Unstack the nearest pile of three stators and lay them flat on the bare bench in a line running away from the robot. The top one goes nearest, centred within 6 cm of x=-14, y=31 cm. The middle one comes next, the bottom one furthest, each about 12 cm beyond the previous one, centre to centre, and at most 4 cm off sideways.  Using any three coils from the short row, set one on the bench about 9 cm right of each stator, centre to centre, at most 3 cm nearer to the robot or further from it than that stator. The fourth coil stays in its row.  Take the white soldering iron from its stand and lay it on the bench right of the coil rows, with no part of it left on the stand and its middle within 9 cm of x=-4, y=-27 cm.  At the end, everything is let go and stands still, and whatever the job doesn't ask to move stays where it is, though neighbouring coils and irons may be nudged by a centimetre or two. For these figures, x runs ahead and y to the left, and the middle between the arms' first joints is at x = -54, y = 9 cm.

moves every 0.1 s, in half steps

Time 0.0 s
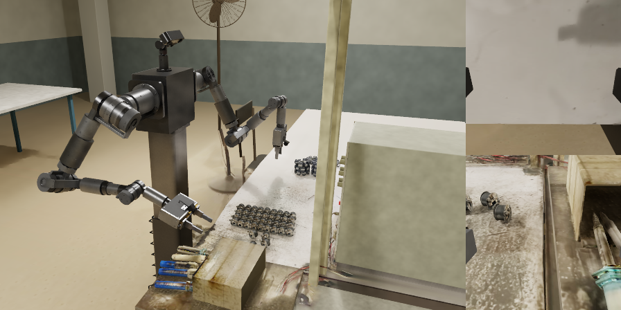C521 R477702587587537467464500407080e333677630 L564704781497600499468498405080e512679807

R516504503501494504500 L511500500500502500500
R531508510503486508500 L521498499500506500500
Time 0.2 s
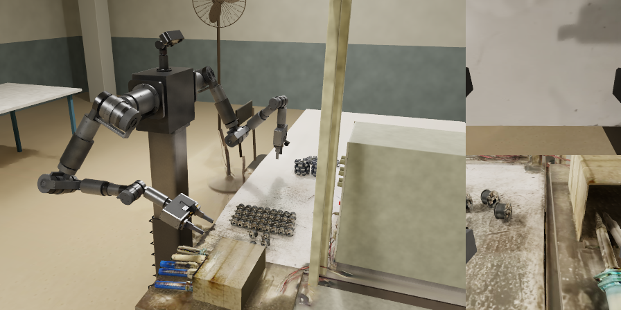C521 R479703587587539469467501406080e335679626 L566704782497600500467499406080e513678808

R567512510500472513500 L546494503499512498489
R597522510501462521500 L568494505499516498489
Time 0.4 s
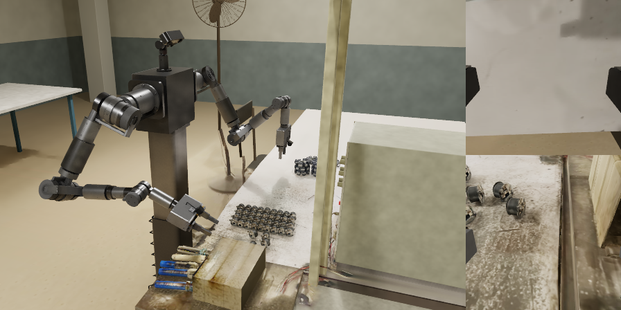C521 R484705588587543477474501403080e338681618 L569704782498600499463499407072e515676808

R609516501499454526486 L589492510501520497485
R611510496496448531486 L601490510501522497488e568436535
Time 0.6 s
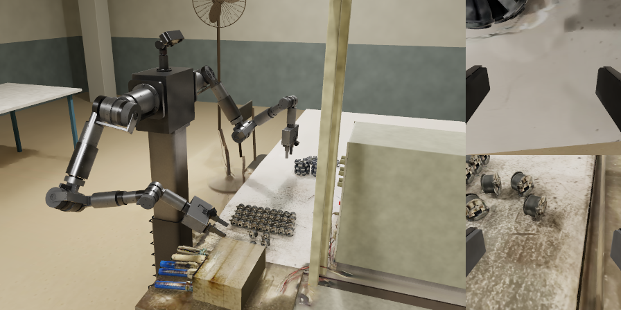C521 R498710590583556497496501400068e356683595 L581704782498600499454499411059e523670812

R603506490494452532479 L595488510501520496489e561436529
R597502486493456528483e670490411 L584488514503518497492
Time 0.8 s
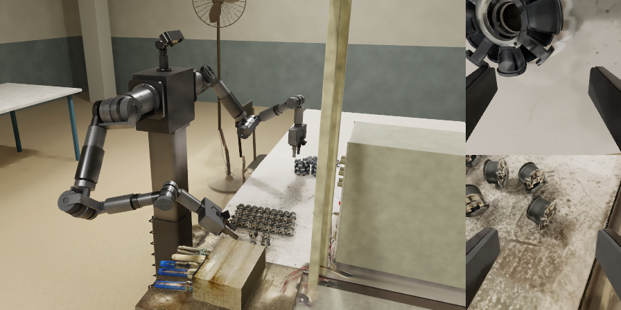C521 R507712589574566510513500401051e372682581 L591703784500600500447500415051e529664815

R571498491496468518490 L556492507502510499495
R549490495497482510494 L533492503500506500500
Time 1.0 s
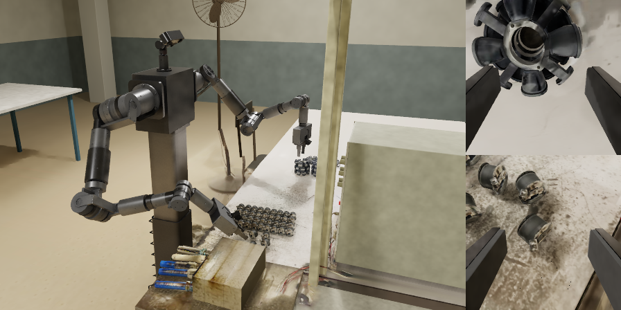C521 R514711587569571516522499403044e384681577 L596703784500600501444501417048e532660815

R520500503498490507500 L515494499
R506500506 L501496497
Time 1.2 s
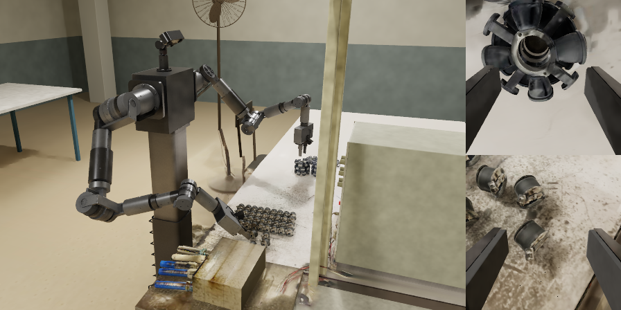C521 R516711587568572517525499403044e388680576 L598702785500600501443501418047e533658815

R500500506 L499498496
R498502507
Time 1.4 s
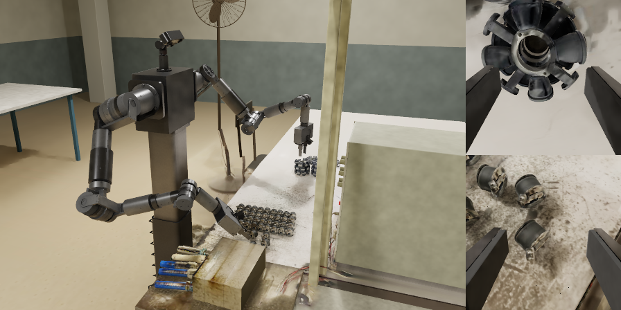C521 R516711587567572517525500403044e388680576 L598702785500600501443501418047e533658815

R498504507
R498504507 L499500496
R496504508 L499498496
R496502508
R498502507
R498504507
R496504506
R496504508
R498504507
R498502507
R496502508
R496504508
R498504505
R498504507
R498502507
R496502508
R496504508
R496504506
R498504505
R498504507
R497502510
R501506521500492500500 L496504495500496500500
R505510532499486503500 L494508489500494500500
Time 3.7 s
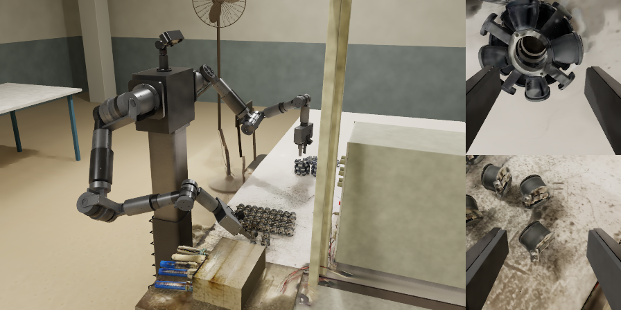C521 R516712589567572519528499404044e389681576 L597702784500600500444500417047e533659814

R512516564498472507500 L491520482500492500500
R521516588496460508500 L488528479500490500500
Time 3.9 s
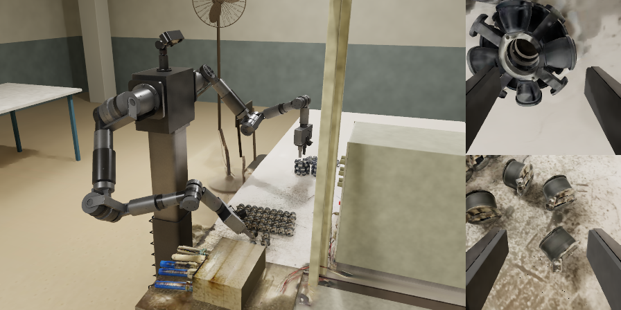C521 R518714596562574526539499408044e394681576 L596704782500600500447500415047e532660813

R526516595495456508500 L490526484
R526518597495456510500 L495520491
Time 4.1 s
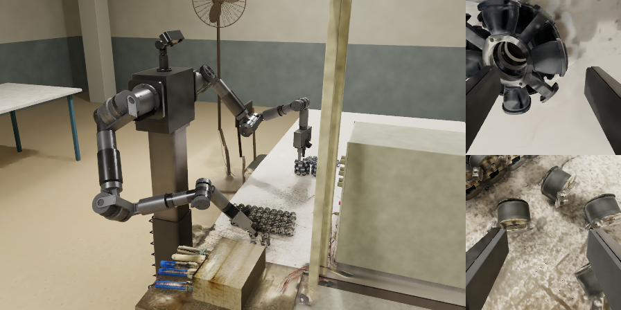C521 R519716603556577531550499414044e400681577 L596706780500600500448500414047e531661812

R522510573498468505500 L497514497
R515504548501480502500 L497512497
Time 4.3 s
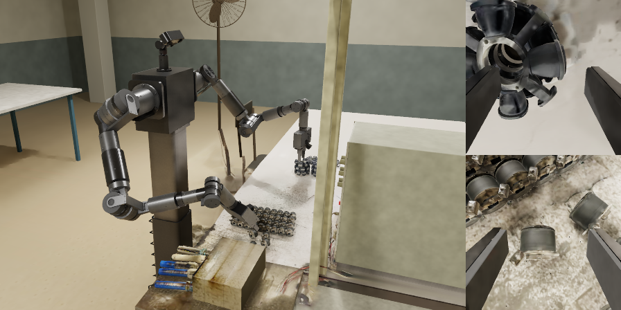C521 R523717612549578538562499421044e409680578 L596708780500600500448500414047e530662812

R504502524501490502500 L499508498
R500500513
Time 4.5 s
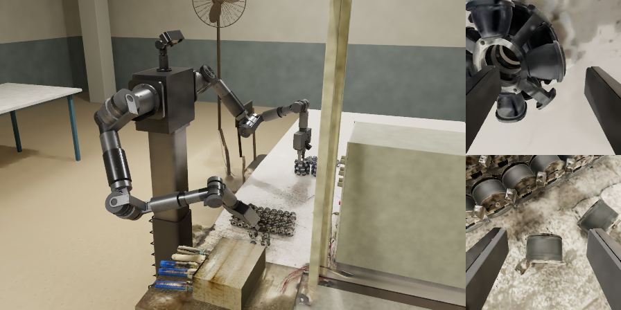C521 R523717613548579539563500423044e410680579 L596708780500600500448500414047e530662812

R498502507
R496504506
R496504506
R496502506
R496502508
R496504508
R496502508
R496502506
R496504506
R496504506
R496502508
R496502508
R498502505
R497502503
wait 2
R502516506 L498510501
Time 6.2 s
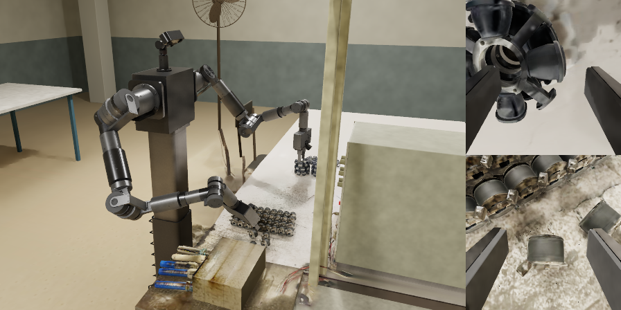C521 R523717614548579540564500423044e410680579 L596709780500600500448500414047e530662812

R505532509 L497520503
R503542508 L497524503
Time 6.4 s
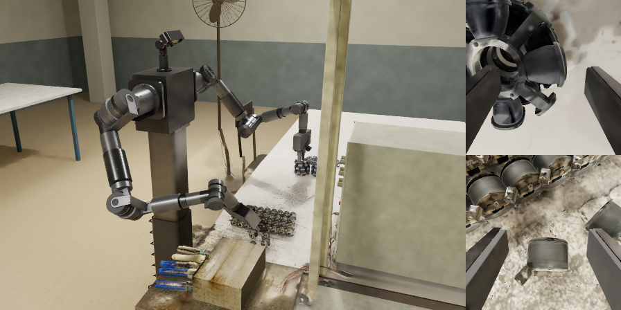C521 R524721615548578540564500423044e410681580 L595711780500600500449500414047e529663813

R499546504 L498524501
R497534503 L498522501
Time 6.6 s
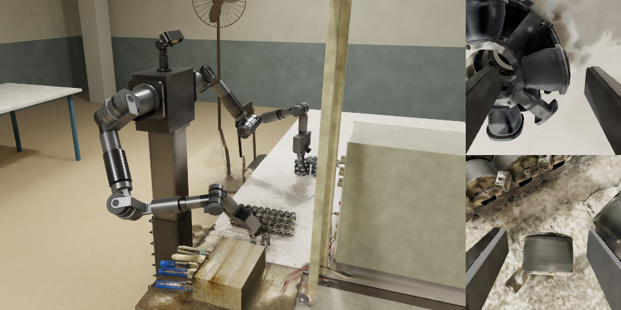C521 R524725615548578540564500423044e410682581 L595713780500600500449500414047e528664813

R499522503 L498520501
R500512500500500500469 L500512500500500500472
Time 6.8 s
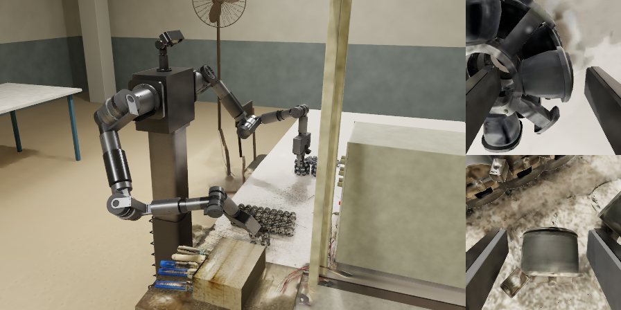C521 R524727615548578540564500423036e409682582 L595715780500600500449500414039e528664813

R498506501500500500469 L500506500500500500472
R498502501500500500484 L500502500500500500489
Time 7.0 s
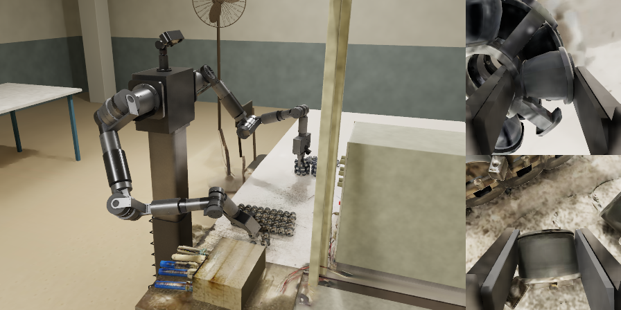C521 R524727615548578540564500423029e409683582 L595715780500600500449500414031e528665813

R500500500500500500484 L500500500500500500489
R500500500498500501484 L500500500500500500489
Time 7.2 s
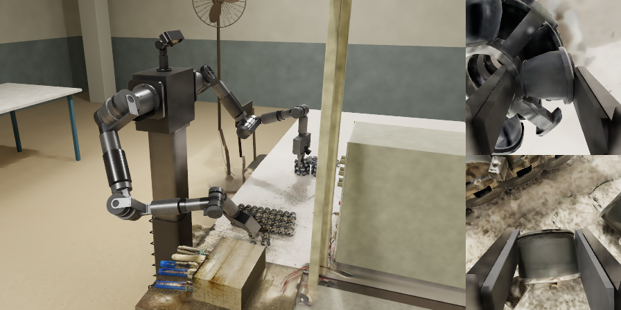C521 R524727615548578540564499423029e409683582 L595716780500600500449500414031e528665813

hold
hold
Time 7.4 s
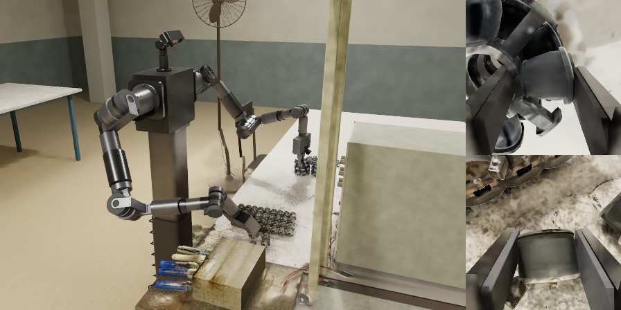C521 R524727615548579539564499423029e409683582 L595716780500600500449500414031e528665813

R498484501 L498488501
R498466501 L497476499
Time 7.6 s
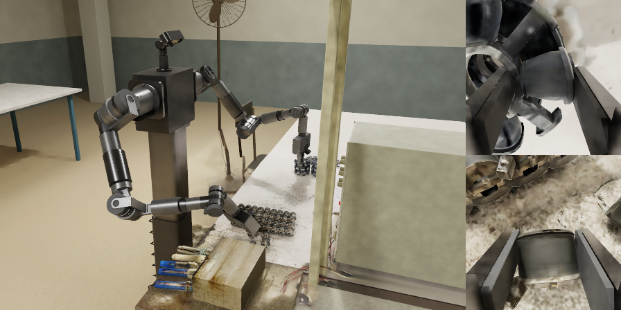C521 R523726615547579539564500424029e410682582 L595715780500600501449500414031e528665813

R508434510 L479466482
R518406519 L459460468
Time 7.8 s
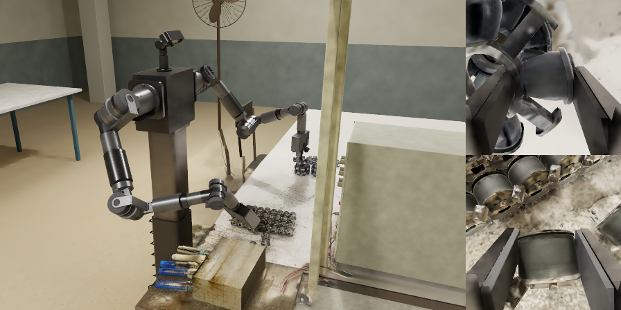C521 R524718617546579539564501423029e412681581 L592710778500600501449500414031e527665812

R547434560501506497490 L433484450
R573472595501510496490 L413506436
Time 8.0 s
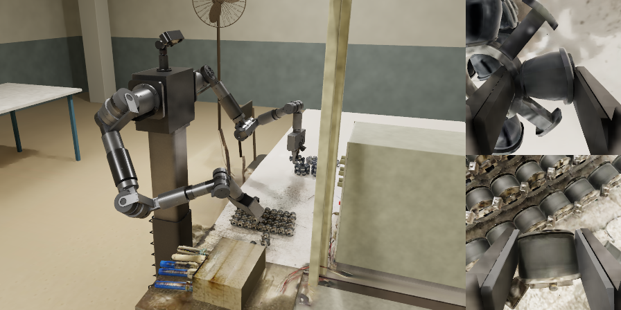C521 R530713623549579537561500421029e419680584 L584709773501600501449501414031e524669809

R576490617499508498490 L403516431
R576496621500508500490 L405516430
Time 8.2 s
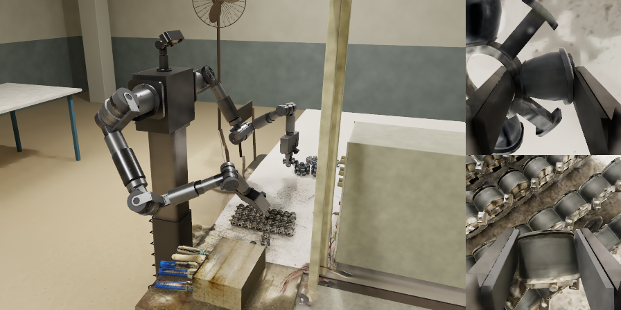C521 R537713635550579535558499418029e427681591 L574710766501600501449501414031e518674805

R577496623502508499490 L403516431
R577496623501506497490 L402516429
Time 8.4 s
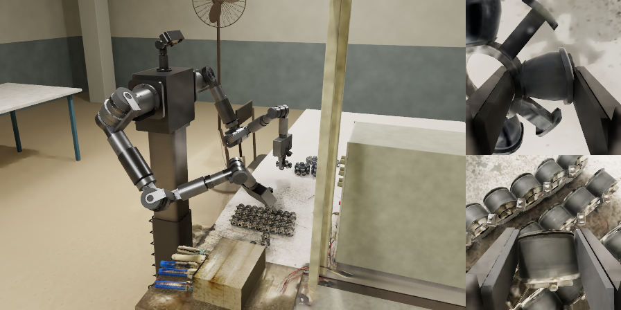C521 R546713646552579533554499416029e435681600 L564712759501600501449501414031e513678800

R577496623501506497490 L399516428
R574496622502508499490 L400514430
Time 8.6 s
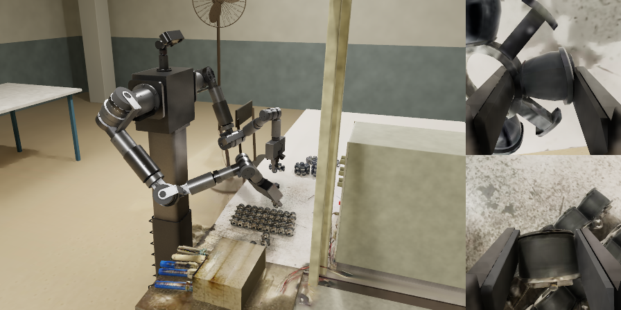C521 R554713658553579531551499414029e442679609 L554713752501600501449501414031e507681795

R573496625502508499490 L401514432
R572498623503506501490e566464606 L401516432e458520477
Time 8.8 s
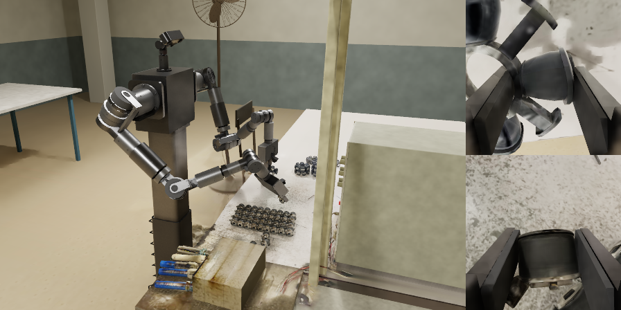C521 R562714670554579529548500412029e449676619 L544714744501600501450501414030e501684792

R574496622500506500490e565454608 L403516431e466516483
R575494624500508500490 L407516438
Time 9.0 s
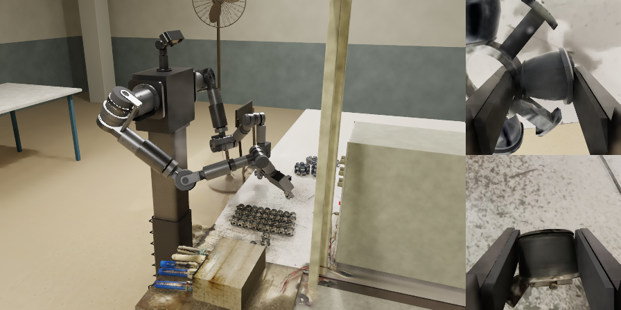C521 R570714682555579527545500411029e456671630 L534716738501600501449501414030e497686790

R560522606502506499490 L430536453
R547548587502504499490 L454556468
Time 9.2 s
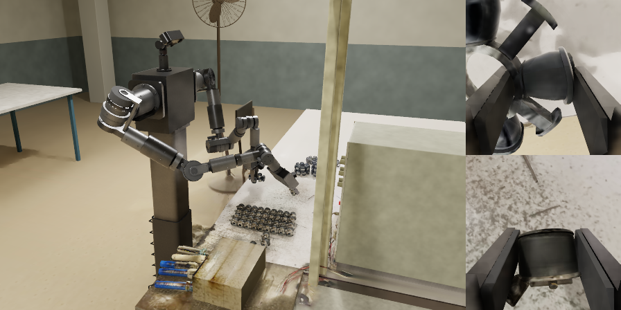C521 R577718692556578527543500410029e460666639 L528720732501600499448500414030e493687789

R521556548 L477550489e500508530
R504548524 L490536502e517502534
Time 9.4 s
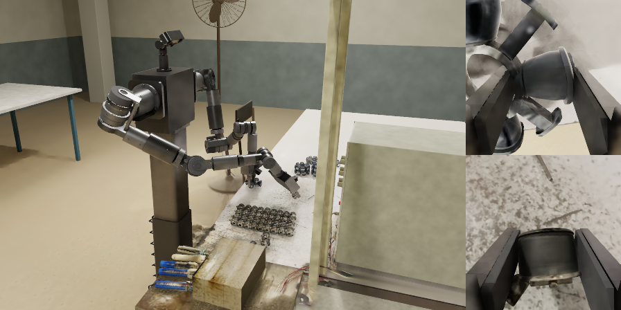C521 R579723696556578526542500409029e462663643 L525726731500600500449500414030e492688791

R502534506 L503522509
R498520501 L501514504
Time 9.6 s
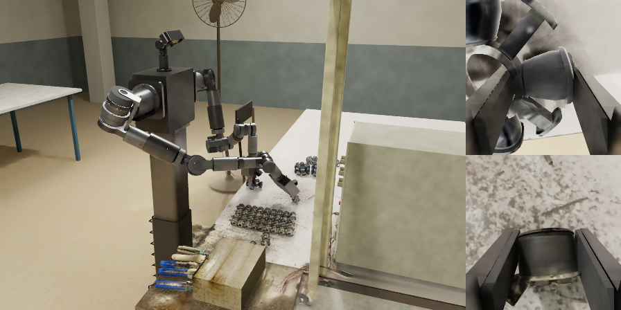C521 R579727696556579526542500409029e462663644 L526727732500600500449500414030e493688793

R498508501500500500515 L501508502500500500517
R498504501500500500515 L501504502500500500517e515496512
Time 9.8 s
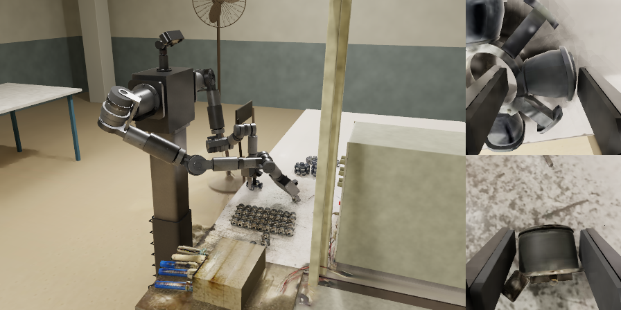C521 R579727696556578526542500409039e462663644 L526728732500600500449500414043e494688794

R500502500500500500508 L500502500500500500507e516496509
L503500503
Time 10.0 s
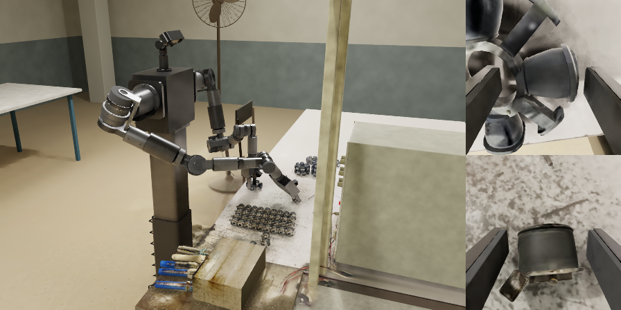C521 R579727696556578526542500409043e462663644 L526728732500600500449500414046e495688795

hold
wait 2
R500484500 L500486500
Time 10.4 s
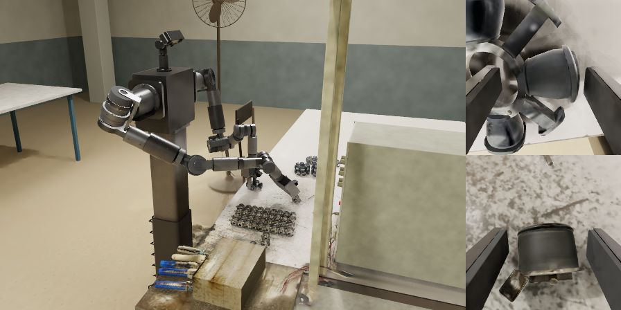C521 R579727696556579526542500409043e462663644 L526728732501600500449501414046e495688795

R500466500 L500470500
R493436486500498500500 L506448500
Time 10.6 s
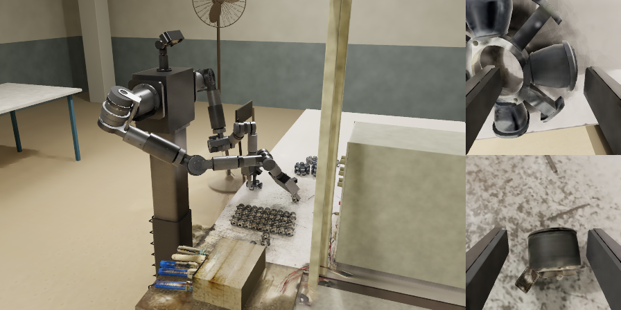C521 R578722696555579527543500410043e462663643 L526724733500600501449501414046e496687793

R485414469498496501500 L509432501
R467444427496488501500 L546438526499504498500e560470512
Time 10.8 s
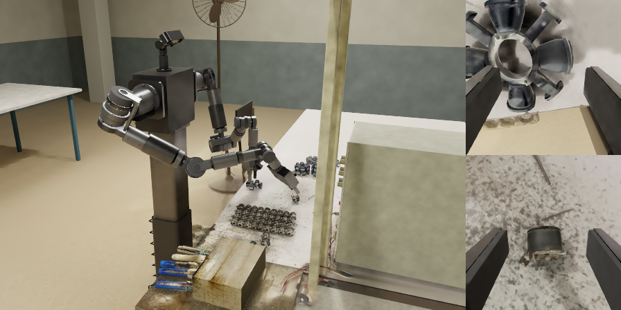C521 R575714692554579528546500411043e461665638 L527717734500600501448500415046e500685792

R449478393495480504500 L578450551499506498500e579464542
R440500375495480504500 L602466571501504497500
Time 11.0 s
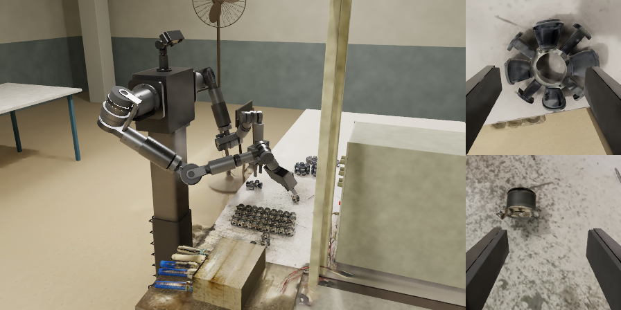C521 R571712684551581530551499414043e459668631 L533713738500600501446500416046e506682795

R440506371495480504500 L608480576499504498500
R439506373494482506500 L608486580502504499500
